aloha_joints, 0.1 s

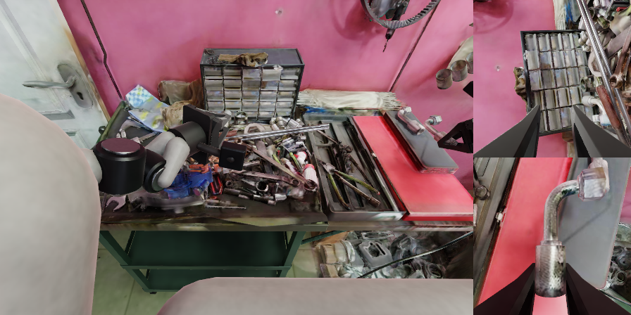R joints -62 88 -67 -95 76 30 -21, 478 -434 142, 54 19 -82, 25 -97 -6, 25. L joints -52 79 -77 -137 -28 17 11, 466 87 203, 78 -57 -25, -20 15 -97, 28. Torso joints 540. Base. Camera 65 61 505, 70 0 -71, 1 -100 0
[-0.906, 1.380, -1.343, -2.398, -0.497, 0.296, 0.188, 0.31, -1.089, 1.528, -1.173, -1.657, 1.331, 0.530, -0.362, 0.28, 0.540, 0.000, 0.000, 0.000]

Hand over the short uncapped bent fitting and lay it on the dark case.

[-0.906, 1.380, -1.343, -2.398, -0.497, 0.296, 0.188, 0.31, -1.066, 1.520, -1.173, -1.637, 1.325, 0.511, -0.361, 0.00, 0.540, 0.000, 0.000, 0.000]
